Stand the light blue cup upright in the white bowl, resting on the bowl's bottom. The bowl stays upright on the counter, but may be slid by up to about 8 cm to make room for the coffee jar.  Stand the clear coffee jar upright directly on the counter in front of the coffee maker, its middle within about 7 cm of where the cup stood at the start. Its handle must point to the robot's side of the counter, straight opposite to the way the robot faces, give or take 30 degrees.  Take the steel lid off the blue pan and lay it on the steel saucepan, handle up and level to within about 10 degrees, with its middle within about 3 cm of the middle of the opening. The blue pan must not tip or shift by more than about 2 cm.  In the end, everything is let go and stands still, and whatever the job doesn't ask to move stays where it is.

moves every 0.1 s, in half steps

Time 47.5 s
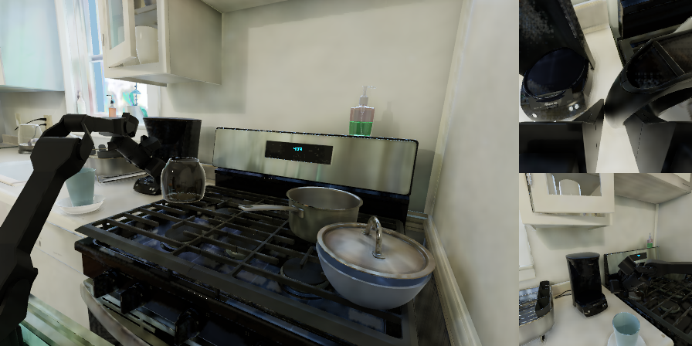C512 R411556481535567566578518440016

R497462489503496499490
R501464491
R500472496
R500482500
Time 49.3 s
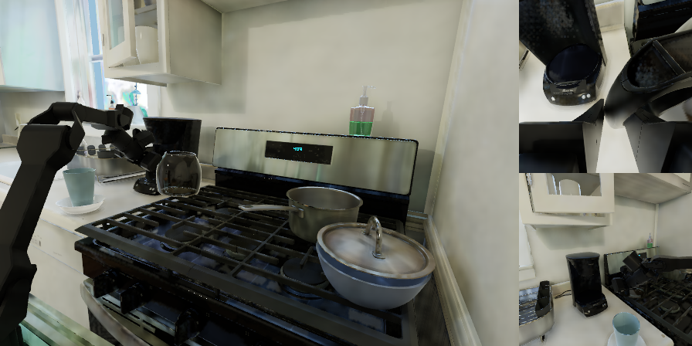C512 R405550477525567570586519452016

R479500492500486500490
R476498490500482500490
R470500487499480502490
R470500487497480501490
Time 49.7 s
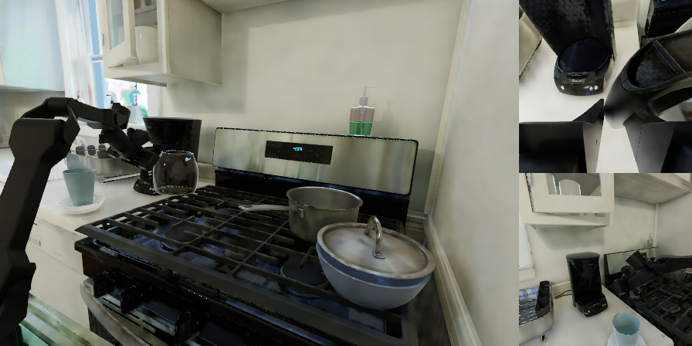C512 R401549475516567572590519462016

R481500493498488499490
R480500491500486500490
R478500487500482500490
R471500485500478500490
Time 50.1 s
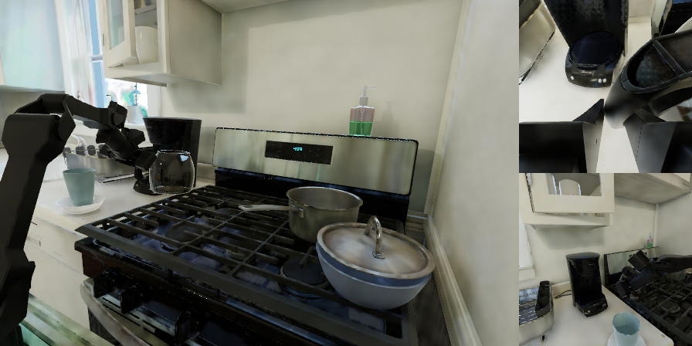C512 R396549473508568573594519472016

R473500486497480501490
R475498487499478502490
R471500485500476500490
R472500484498476499490
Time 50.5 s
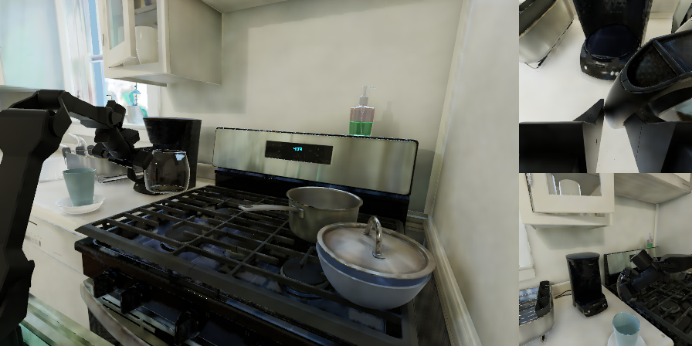C512 R392549470498568573597520485016

R479500488498482499490
R480500486499480502490
R477502484499476502490
R472500481498472499490
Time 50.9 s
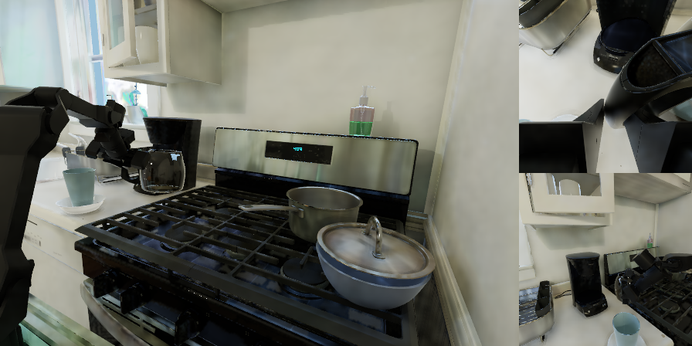C512 R387549467485569571598520501016

R484500488498482499490
R484502488500482500490
R480504483499476502490
R478504482497474501490
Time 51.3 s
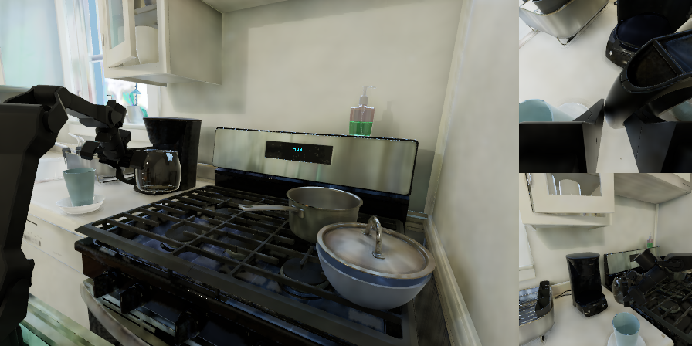C512 R383549464475570567597520515016

R478504482497470501490
R477504480500466500490
R483504485500474500490
R483508485500474500490
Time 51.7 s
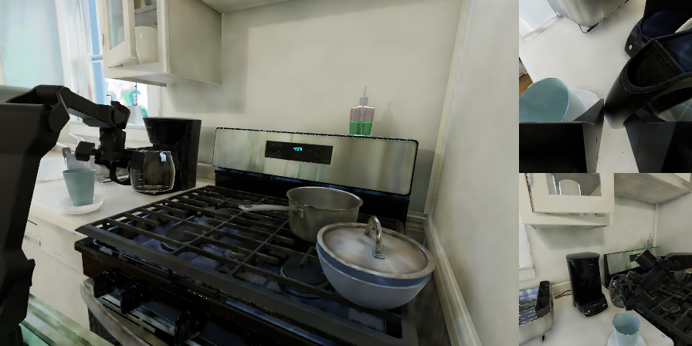C512 R379550460462570560592521533016

R481514484497470501490
R485512486499472502490
R491518492499486502490
R497522498
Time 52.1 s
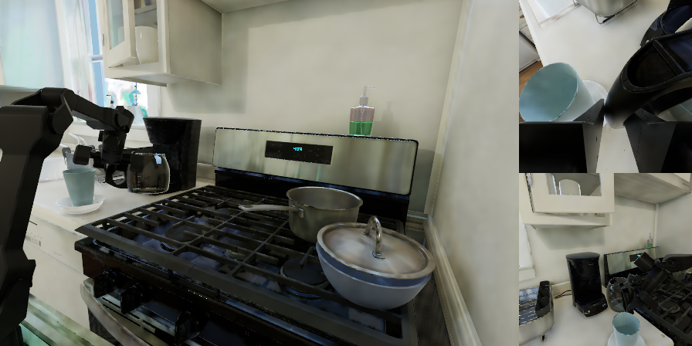C512 R377553458453570554586522546016

R497524498500496500490
R497524498
R498522499
R496520500499498502490
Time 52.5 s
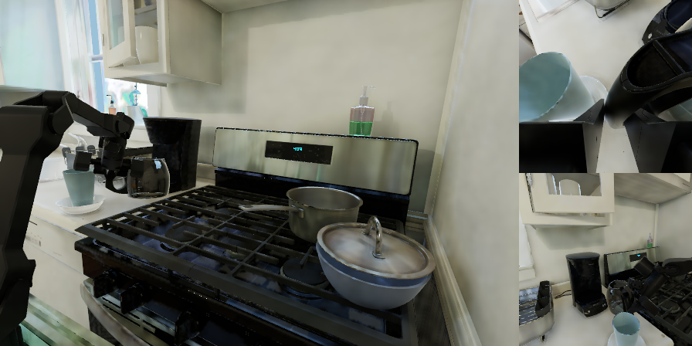C512 R377557458453571553586522547016

R497518498
R497514498500496500490
R498512499
R497506501
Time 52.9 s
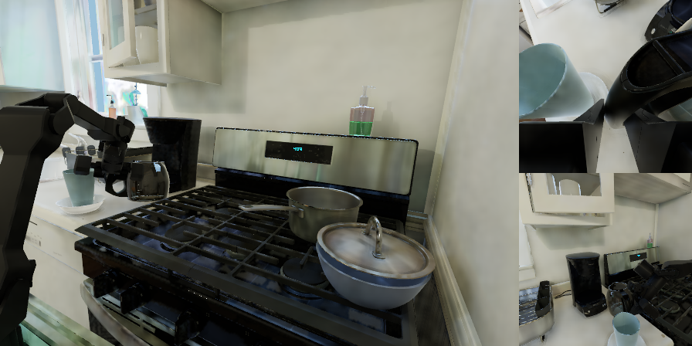C512 R376560457452571552585521548016

R497508501
R498508499
R498510499
R497510501
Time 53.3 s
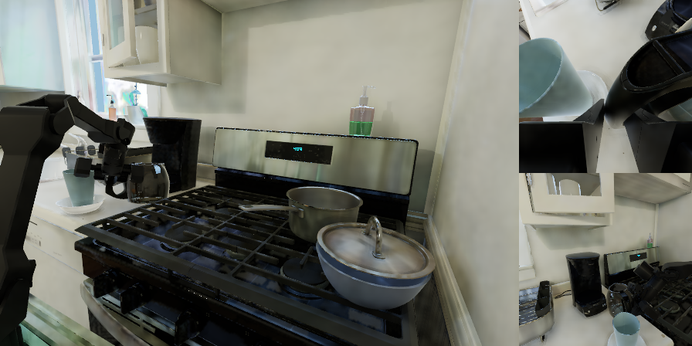C512 R376562457452571552585521548016

R497510501
R498508499
R498510499
R498514499
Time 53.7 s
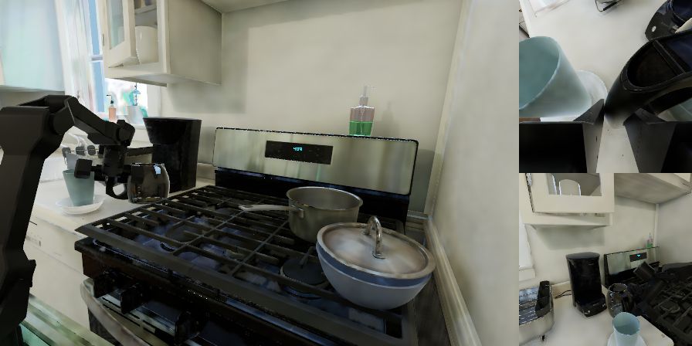C512 R376562458452570553585521549016

R498514499
R498514499
R499516497
R499520497
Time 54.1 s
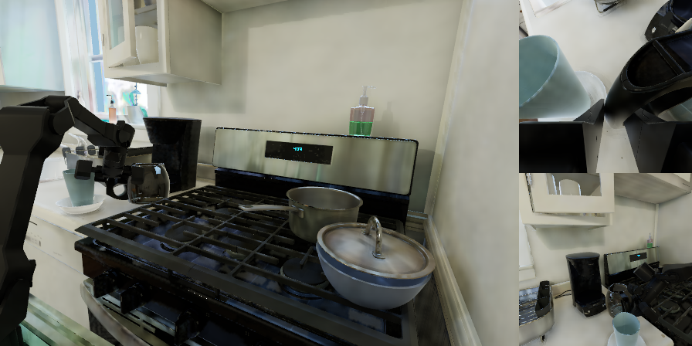C512 R376563458452569554585520549016

R499516497
R498514496
R498514496
R498512496
R498512496
R498512496
R499510497
R498510496
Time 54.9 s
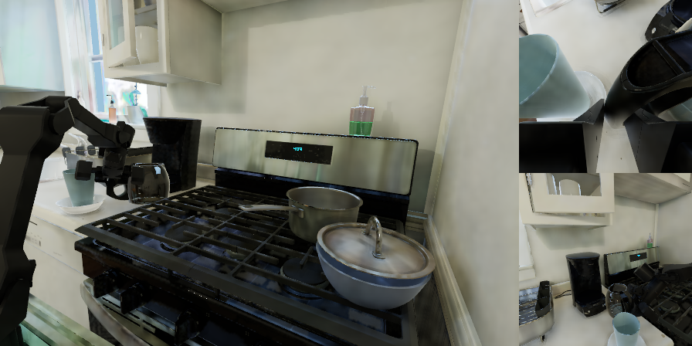C512 R376563458452569554584519550016

R499508497
R501506498
hold
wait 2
R498502499500500500524
